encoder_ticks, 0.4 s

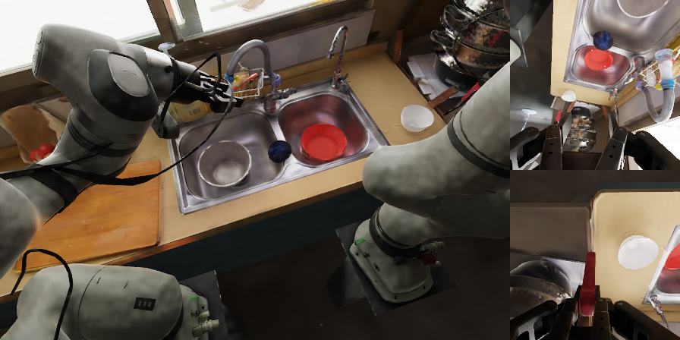R joints -43 -5 -20 -141 41 144 84, 290 -732 211, 47 0 -88, 1 100 0, 18. L joints -22 -42 -10 -157 -58 138 -105, 340 -9 383, 24 -67 -71, 94 34 0, 54. Camera -127 33 831, 51 -7 -86, -29 -95 -9
1561,1994,1816,440,2519,3684,3000,18,1803,1565,1930,265,1392,3623,854,54

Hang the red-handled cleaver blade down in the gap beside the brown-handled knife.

1578,2096,1819,449,2663,3732,2871,0,1803,1565,1930,265,1392,3623,854,54
